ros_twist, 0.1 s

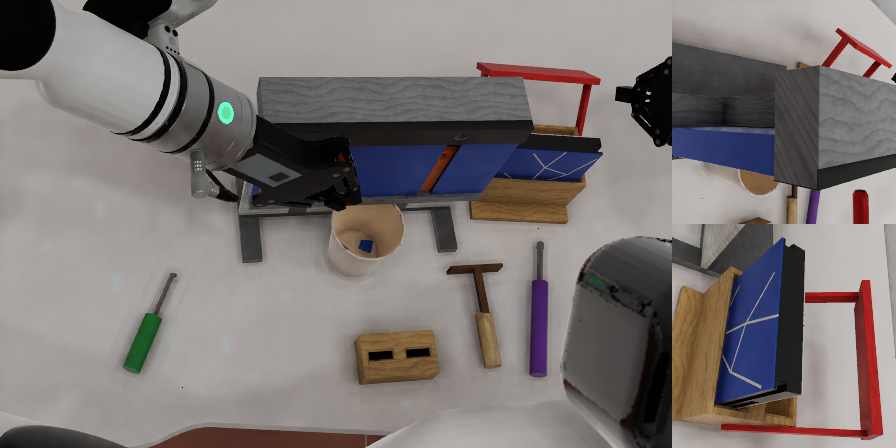R 460 -287 114, 58 37 -73, 78 1 63, 0. L 290 57 229, 3 -71 -71, 3 -71 71, 8. Camera -2 201 860, 38 -20 -90, -8 -98 18

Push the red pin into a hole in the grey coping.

right_twist: {linear: {x: 0.018, y: 0.003, z: -0.036}, angular: {x: 0.08, y: -0.13, z: 0.06}}
right_gripper: {position: 0.000}
left_twist: {linear: {x: 0.000, y: 0.000, z: 0.000}, angular: {x: 0.00, y: 0.00, z: 0.00}}
left_gripper: {position: 0.000}
